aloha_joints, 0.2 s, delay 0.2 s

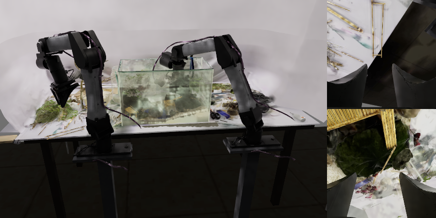R joints 43 119 103 -66 17 -39, 348 -85 106, 31 -12 -94, 93 -14 33, 72. L joints 47 91 81 -87 10 106, 171 498 148, 5 -21 -98, -85 -52 7, 42. Camera -911 157 578, 91 -9 -40, -10 -100 0
[0.818, 1.581, 1.409, -1.522, 0.182, 1.849, 0.48, 0.751, 2.073, 1.804, -1.144, 0.303, -0.681, 0.83]

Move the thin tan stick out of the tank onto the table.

[0.818, 1.581, 1.409, -1.522, 0.182, 1.849, 0.49, 0.723, 2.061, 1.784, -1.112, 0.300, -0.748, 0.84]
